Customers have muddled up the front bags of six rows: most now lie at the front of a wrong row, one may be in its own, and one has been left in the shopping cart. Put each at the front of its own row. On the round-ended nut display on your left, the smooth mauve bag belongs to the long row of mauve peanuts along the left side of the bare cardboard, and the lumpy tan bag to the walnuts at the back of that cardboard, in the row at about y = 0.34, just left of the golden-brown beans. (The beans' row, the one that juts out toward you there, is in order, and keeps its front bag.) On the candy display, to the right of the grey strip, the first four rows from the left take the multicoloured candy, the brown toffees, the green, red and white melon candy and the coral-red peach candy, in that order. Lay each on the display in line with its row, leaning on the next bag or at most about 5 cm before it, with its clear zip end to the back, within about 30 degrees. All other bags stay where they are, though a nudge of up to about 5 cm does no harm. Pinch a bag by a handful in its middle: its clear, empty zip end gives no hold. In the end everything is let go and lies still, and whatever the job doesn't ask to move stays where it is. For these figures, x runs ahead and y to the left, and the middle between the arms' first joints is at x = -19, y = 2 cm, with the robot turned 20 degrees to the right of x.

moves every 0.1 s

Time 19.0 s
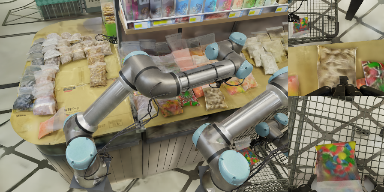C547 R695797406492600495406491468088 L610691450500600499402499482000

L500500500500500500540
L500500500500500500540
L500500500500500500540
L500500500500500500540
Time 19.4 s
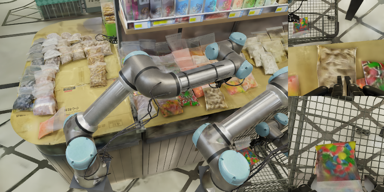C547 R695797406492600495406491468088 L610691450500600499402499482015

L500500500500500500540
L500500500500500500540
L500500500500500500540
L500500500500500500540
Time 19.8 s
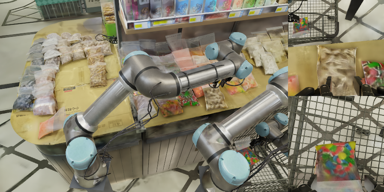C547 R695797406492600495406491468088 L610691450500600499402499482050

L500500500500500500540
L500500500500500500532
L500500500500500500518
L500500500500500500509
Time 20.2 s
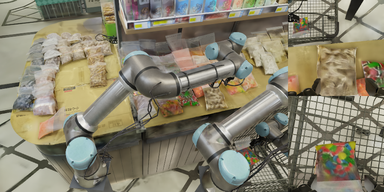C547 R695797406492600495406491468088 L610691450500600499402499482084

L500500500500500500505
hold
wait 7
L501511500
L501523501
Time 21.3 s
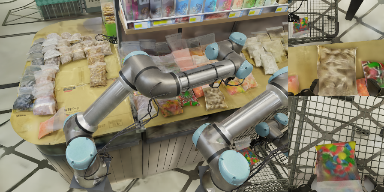C547 R695797406492600495406491468088 L611692450500600499402500482087

L502543501500501500500
L503562501
L502566501500502500500
L502566501
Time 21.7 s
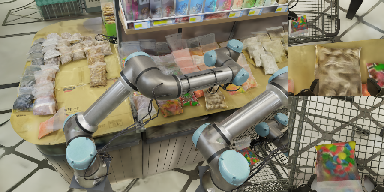C547 R695797406492600495406491468088 L611703450500600499402500483087

L501559500
L500554500
L500543500
L500533500
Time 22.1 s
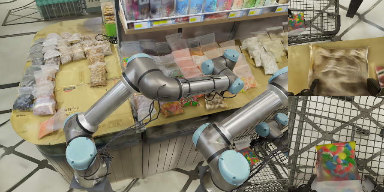C547 R695797406492600495406491468088 L612716451500600500401500483087

L500523500500500500460
L500516499500500500460
L499510499500500500460
L499507499
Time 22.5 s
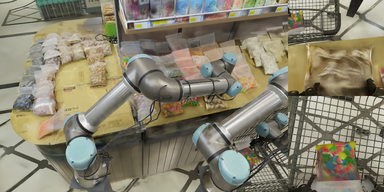C547 R695797406492600495406491468088 L612720451500600500401500483071

L499505499500500500460
L500503500500500500460
L499503500500500501460
L499502500500500501460
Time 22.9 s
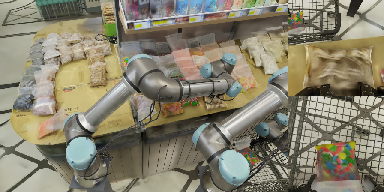C547 R695797406492600495406491468088 L612720451500600500401500484044

L499500499500500501460
L496497498500500500460
L497498498500500500460
L497498498500500500460
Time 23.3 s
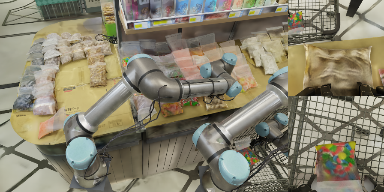C547 R695797406492600495406491468088 L611720450500600500401500484042

L498498499
L499498500
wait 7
L500492500
L500484500
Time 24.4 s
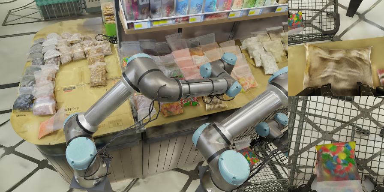C547 R695797406492600495406491468088 L611719450500600500401500484042

L500474500
L500467500
L500451500
L500438500
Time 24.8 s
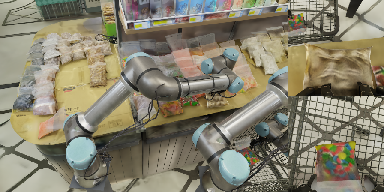C547 R695797406492600495406491468088 L611711450500600500401500484042

L500432500
L500430500
L500447500
L500464500
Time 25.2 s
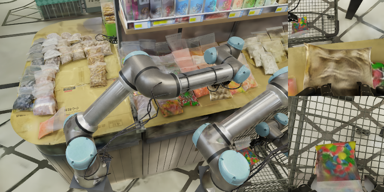C547 R695797406492600495406491468088 L611696450500600500401500484042

L500480500
L500490500
L500495500
hold
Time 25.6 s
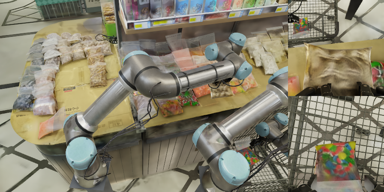C547 R695797406492600495406491468088 L611692450500600500401500484042

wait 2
L500502500
L500502500
L500502500
L500502500
hold
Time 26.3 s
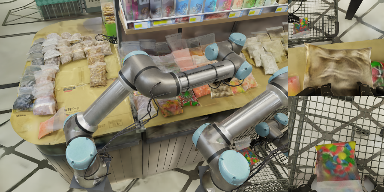C547 R695797406492600495406491468088 L611692450500600500401500484042

hold
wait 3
L485500501
L470500501
L443499502
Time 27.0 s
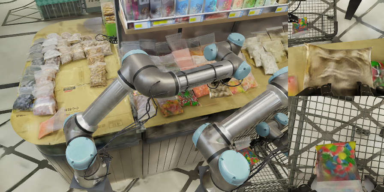C547 R695797406492600495406491468088 L608692450500600500401500483042

L421499503500499500490
L404499503
L393499503
L387499503500498500490
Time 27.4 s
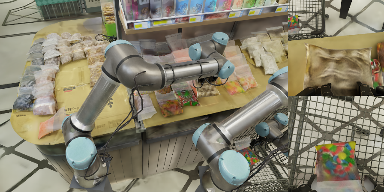C547 R695797406492600495406491468088 L587692451500600500402500483042

L384499503
L383500503
L382500503500498500490
L383500503
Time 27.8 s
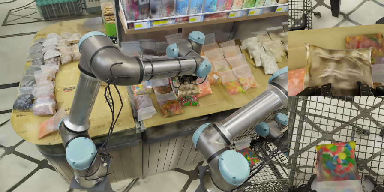C547 R695797406492600495406491468088 L559691453500600500402500481042

L383500503500498500490
L383500503
L383500503500498500490
L383500503
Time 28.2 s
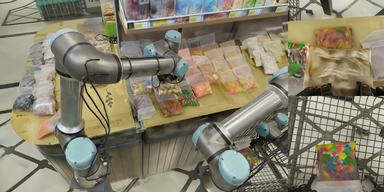C547 R695797406492600495406491468088 L531691454500600500402500480042

L383500503500498500490
L384500506
L384500508500498500490
L385500513
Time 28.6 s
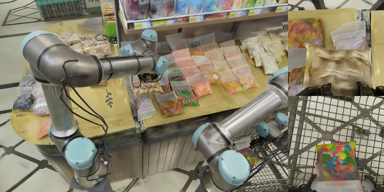C547 R695797406492600495406491468088 L503691456500600500402500478042

L385499517500498500490
L386499522
L387499527500498500490
L389500533
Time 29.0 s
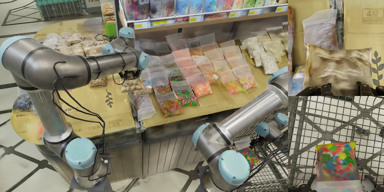C547 R695797406492600495406491468088 L476691461500600500403500477042

L391500538500498500490
L393500545
L395500550500498500490
L398501556
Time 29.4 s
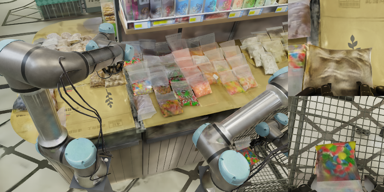C547 R695797406492600495406491468088 L453690470500600500403500475042

L400501560500497500490
L403501565
L406501569
L409502573
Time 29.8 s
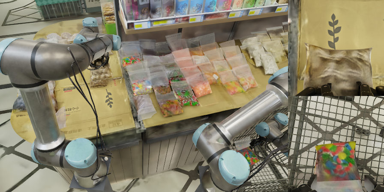C547 R695797406492600495406491468088 L430690485500600500404500473041

L411502576499498500490
L412502578
L413502579
L414502579499498500490
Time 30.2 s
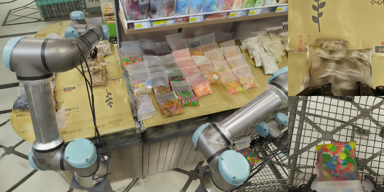C547 R695797406492600495406491468088 L409690504500600500404500472041

L414503579
L415510578500498500490
L416518577
L429539565500498500490
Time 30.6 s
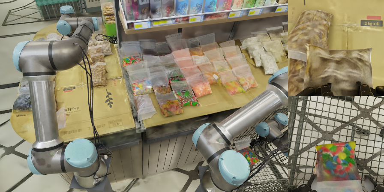C547 R695797406492600495406491468088 L387692526500600500404500471041

L442559553
L461565535
L476565521499498500490
L487558512
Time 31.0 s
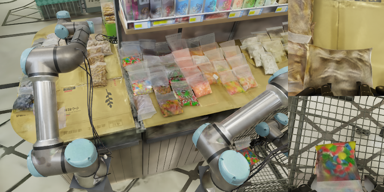C547 R695797406492600495406491468088 L376703535500600500405500469041

L493551506
L497537503
L498526500
L499516500
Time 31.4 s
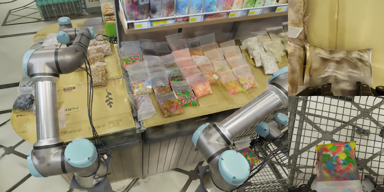C547 R695797406492600495406491468088 L375714537500600499405500468041

L500509499
L500506499
L500504499
L500503500
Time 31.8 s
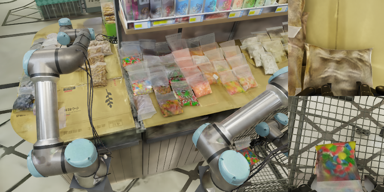C547 R695797406492600495406491468088 L375716537500600499405500468041

L500502500
hold
hold
hold
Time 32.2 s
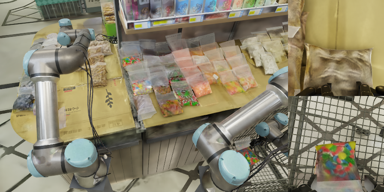C547 R695797406492600495406491468088 L375717537500600499405500468041

hold
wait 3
L500498500501500500540
L500497500501500500540
L500487500501500500540
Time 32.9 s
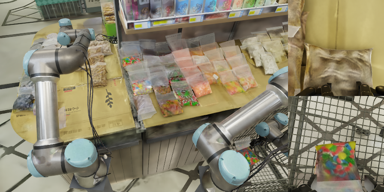C547 R695797406492600495406491468088 L375716537500600499405500468042

L500477500500500500540
L500456497500506500540
L499438493500512500530
L498434471500522500516
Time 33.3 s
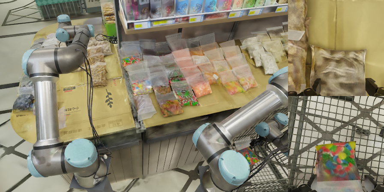C547 R695797406492600495406491468088 L375708536500600499404500472082

L496435450500530500506
L494453427500534500505
L493471409500535500500
L492485399500535500500
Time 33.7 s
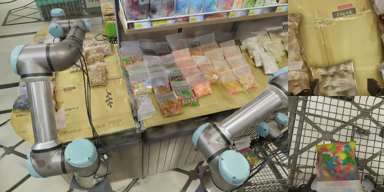C547 R695797406492600495406491468088 L373695521500600499400500498087

L492494393500534500500
L492499390500534500500
L492502388500533500500
L492503388500533500500
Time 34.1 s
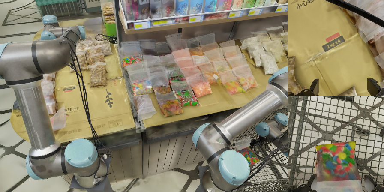C547 R695797406492600495406491468088 L371694499500600499403500523087

L492503388500533500500
L492503388500533500500
L492503388500534500500
L492503388500534500500
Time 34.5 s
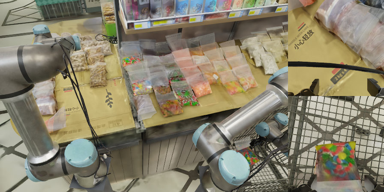C547 R695797406492600495406491468088 L369695469500600499414500551087

L492504388500534500500
L493504388500533500500
L493504388500533500500
L493504389500533500500
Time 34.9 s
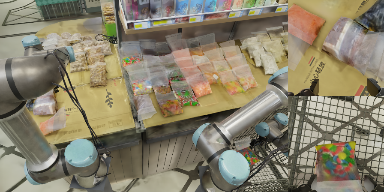C547 R695797406492600495406491468088 L366695442500600499432500573087

L493504389500533500500
L493504390500533500500
L493504390500533500500
L494503403500529500500
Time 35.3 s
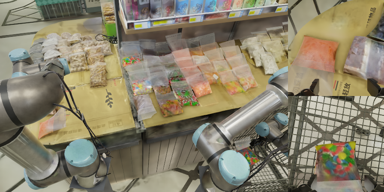C547 R695797406492600495406491468088 L364696416499600500454500589087

L495503415500526500500
L497503440500518500500
L498502462500512500500
L499502479500506500500
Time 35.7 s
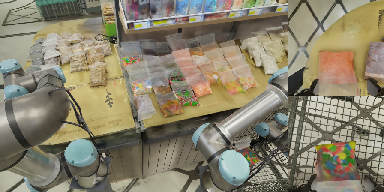C547 R695797406492600495406491468088 L363696400499600500470500595087

L500501489500503499500
L500501494
L500501497
hold
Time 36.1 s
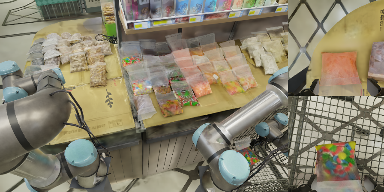C547 R695797406492600495406491468088 L363697398500600500472500596087

hold
hold
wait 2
L500516501
L500532501500499501500
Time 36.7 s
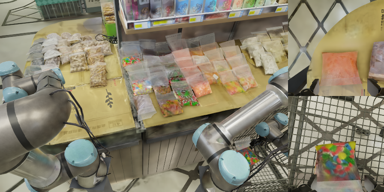C547 R695797406492600495406491468088 L363697398500600500472500596087

L500551502
L500564502500498501500
L500566502
L500563501
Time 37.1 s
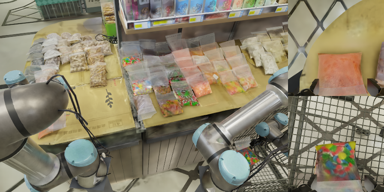C547 R695797406492600495406491468088 L363711399500600500471500596087

L500550500
L500537500
L500524500500500500460
L500514500500500500460
